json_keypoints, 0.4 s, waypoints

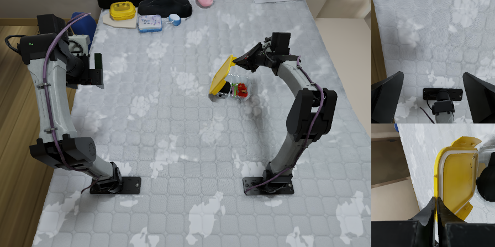R 497 -194 208, 66 56 -50, -23 -49 -84, 2. L 279 363 313, 46 2 -89, 2 -100 -1, 87. Camera -169 36 889, 46 -1 -89, 0 -100 1
{"right": {"points": [417.3, -260.4, 268.7, 499.1, -188.3, 217.4, 494.2, -199.1, 198.9]}, "left": {"points": [224.5, 360.3, 419.4, 280.6, 309.0, 312.2, 278.3, 416.0, 313.3]}}

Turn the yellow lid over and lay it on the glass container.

{"right": {"points": [402.2, -308.6, 258.6, 484.4, -227.5, 224.5, 482.1, -235.3, 206.2]}, "left": {"points": [224.4, 360.2, 419.5, 280.4, 308.9, 312.3, 278.2, 415.8, 313.4]}}
